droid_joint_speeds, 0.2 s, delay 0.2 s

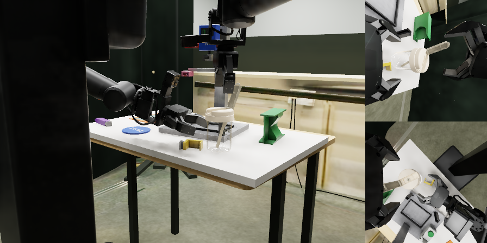R joints 3 -70 43 -144 48 18 77, 197 -204 162, 2 6 -100, 68 73 6, 107. L joints 11 16 -51 -84 -8 -11 -17, 172 -156 58, 27 -91 -31, -96 -29 0, 98. Camera -553 -718 276, 73 65 -21, 67 -75 0

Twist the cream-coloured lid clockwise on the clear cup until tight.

[-0.09, 0.08, 0.11, 0.05, 0.10, -0.23, 0.15, 0.00, 0.00, 0.00, 0.00, 0.01, 0.00, 0.00, 0.00, 0.08]
